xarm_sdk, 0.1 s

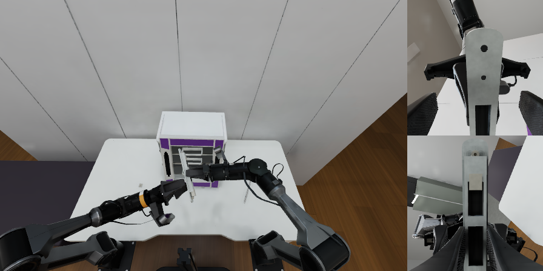R 187 -15 380, 7 97 -22, 32 -23 -92, 20. L 150 7 368, 26 -92 30, 31 -21 -93, 76. Camera -109 -36 935, 65 -4 -76, -2 -100 3
right.set_servo_cartesian([186.9, -15.0, 380.1, -103.7, -19.0, 0.5])
right.set_gripper_position(169)
left.set_servo_cartesian([149.8, 6.5, 367.6, -72.3, 13.4, -159.7])
left.set_gripper_position(654)

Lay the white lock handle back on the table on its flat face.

right.set_servo_cartesian([188.6, -15.6, 381.7, -103.5, -19.1, -0.1])
right.set_gripper_position(0)
left.set_servo_cartesian([150.5, 5.8, 365.5, -73.0, 13.3, -159.8])
left.set_gripper_position(686)
